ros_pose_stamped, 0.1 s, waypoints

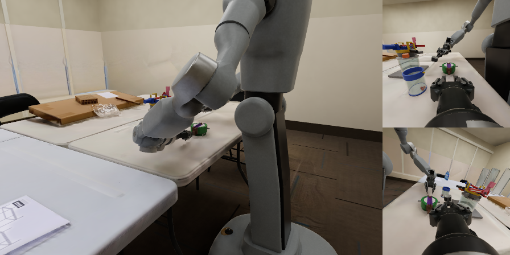R 364 -71 82, 24 94 -24, 95 -17 27, 10. L 284 96 34, 7 -96 -26, -100 -7 0, 31. Camera -246 975 371, 49 -82 -29, -86 -51 0
right_pose: {position: {x: 0.3643, y: -0.0710, z: 0.0815}, orientation: {x: -0.548, y: -0.566, z: -0.533, w: 0.307}}
right_gripper: {position: 0.0099}
left_pose: {position: {x: 0.2840, y: 0.0956, z: 0.0338}, orientation: {x: 0.579, y: -0.543, z: 0.446, w: 0.414}}
left_gripper: {position: 0.0312}

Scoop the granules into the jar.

right_pose: {position: {x: 0.3807, y: -0.1081, z: 0.0704}, orientation: {x: -0.546, y: -0.571, z: -0.536, w: 0.297}}
right_gripper: {position: 0.0000}
left_pose: {position: {x: 0.2841, y: 0.0951, z: 0.0337}, orientation: {x: 0.576, y: -0.540, z: 0.449, w: 0.419}}
left_gripper: {position: 0.0319}
